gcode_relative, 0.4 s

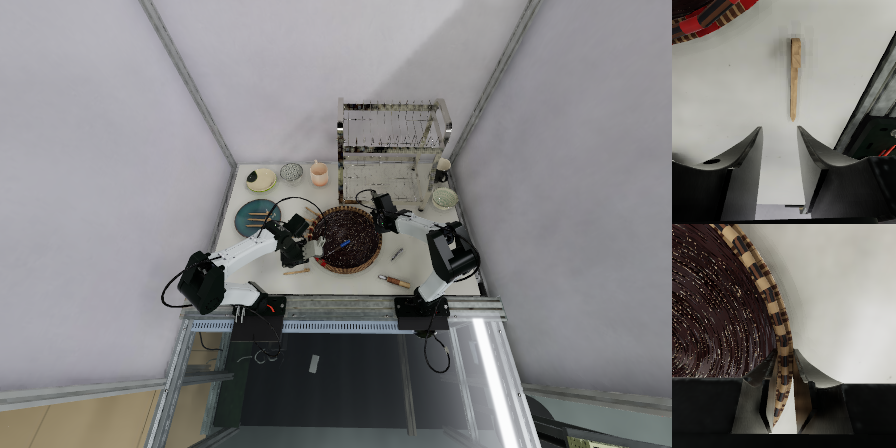R 328 -169 46, 52 11 -85, 22 -98 1, 14. L 158 189 76, 2 -18 -98, -99 -14 1, 32. Camera -190 -4 979, 50 2 -87, 1 -100 -2

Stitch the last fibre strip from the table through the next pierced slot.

T1 G91 G1 X0.0 Y0.0 Z0.0 A0.0 B0.0 C0.0 S0.0
T2 G91 G1 X-9.2 Y-3.6 Z-0.4 A0.1 B-0.1 C0.3 S32.5
